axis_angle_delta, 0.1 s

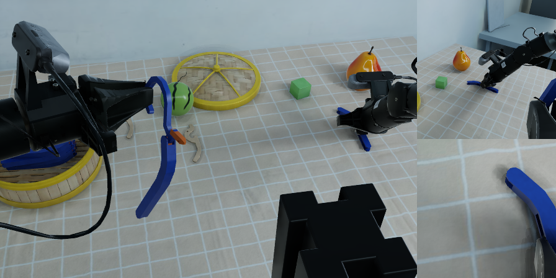R 501 -354 15, 58 -5 -81, -9 -100 0, 11. L 278 95 338, 41 -90 -15, -90 -43 9, 8. Camera -111 76 647, 70 -11 -71, -16 -99 0

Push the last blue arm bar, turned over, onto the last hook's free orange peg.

right position: 0.0 0.0 2.0; rotation: -0.19 0.95 0.26 0.1; gripper: 0.0
left position: 0.0 0.0 0.0; rotation: 0.98 -0.19 -0.03 0.1; gripper: 0.0
